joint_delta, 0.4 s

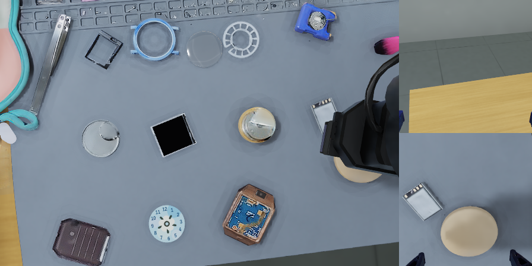R joints -67 -69 61 -119 -84 85 -15, 301 -207 52, 1 0 -100, -17 -98 0, 69. L joints -23 10 13 -128 16 70 91, 538 228 214, 95 -12 -29, -12 -99 4, 103. Camera 310 8 703, 1 -8 -100, 1 -100 8

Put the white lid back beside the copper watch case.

R506490499486501496504501
